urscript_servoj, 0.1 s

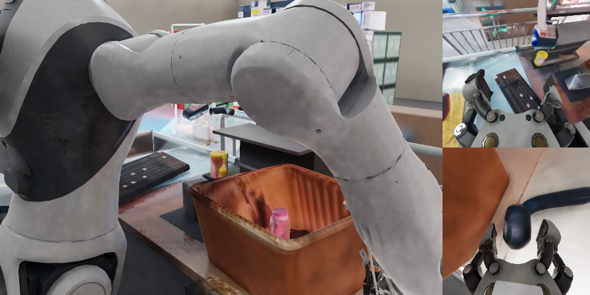R joints -68 9 21 -83 -11 -34 -12, 310 -540 30, 59 35 -73, 37 -92 -15, 87. L joints 95 -73 -139 -124 25 -36 -68, 385 408 274, 89 -32 -34, -32 -95 6, 111. Camera -317 -750 483, 66 70 -27, 72 -69 -1
servoj([-1.1882, 0.1632, 0.3692, -1.4425, -0.1967, -0.5918, -0.2064]) # right
rq_move(70) # right
servoj([1.6631, -1.2745, -2.4192, -2.1706, 0.4393, -0.6350, -1.1868]) # left
rq_move(19) # left

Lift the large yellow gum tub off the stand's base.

servoj([-1.1845, 0.1939, 0.3704, -1.4649, -0.1850, -0.5971, -0.2041]) # right
rq_move(67) # right
servoj([1.6304, -1.2773, -2.3243, -2.2219, 0.5302, -0.5455, -1.2010]) # left
rq_move(23) # left
